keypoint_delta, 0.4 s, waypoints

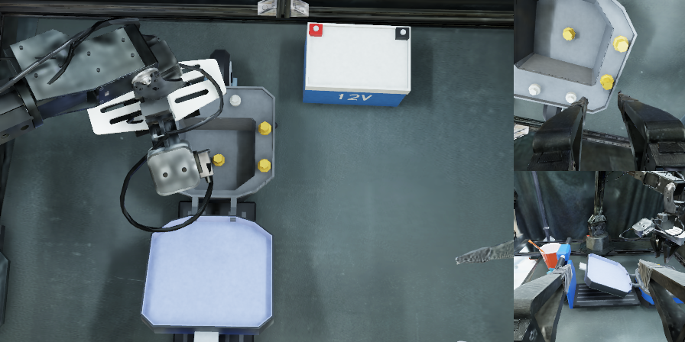R 188 575 -13, -100 -4 3, 3 -1 100, 69. L -116 747 215, 0 100 1, -95 0 -31, 31. Camera 883, -1 98 19, 100 1 0

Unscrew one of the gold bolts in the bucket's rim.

R500500500 L495528500496499515501500482
